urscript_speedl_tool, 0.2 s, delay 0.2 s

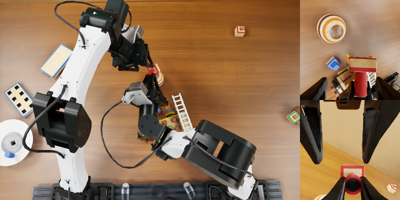R 1 739 314, 6 -1 100, 85 -52 -6, 18. L -22 724 347, 52 85 -6, 85 -52 -2, 52. Camera 903, 0 95 31, 100 0 0

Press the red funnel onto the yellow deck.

speedl(in_tool([0.021, -0.021, 0.016, 0.21, -0.05, 0.06]), a=5) # right
rq_move(243) # right
speedl(in_tool([-0.025, -0.102, -0.093, 0.19, 0.28, -0.04]), a=5) # left
rq_move(113) # left
